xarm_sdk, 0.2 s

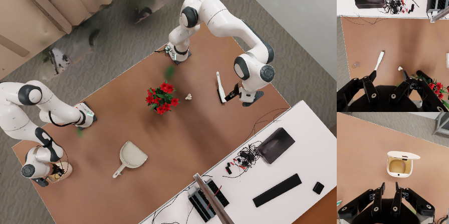R 275 -811 196, 7 -21 -97, -94 -35 1, 39. L 570 458 471, -1 -4 -100, 1 -100 4, 88. Camera 542 -7 1472, -11 8 -99, 58 81 0
right.set_servo_cartesian([275.1, -810.9, 195.5, 179.1, -12.9, -69.2])
right.set_gripper_position(376)
left.set_servo_cartesian([569.8, 458.4, 471.0, 177.9, 0.9, 0.8])
left.set_gripper_position(843)

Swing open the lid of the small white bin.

right.set_servo_cartesian([259.1, -823.5, 200.1, 179.8, -14.9, -71.9])
right.set_gripper_position(377)
left.set_gripper_position(850)
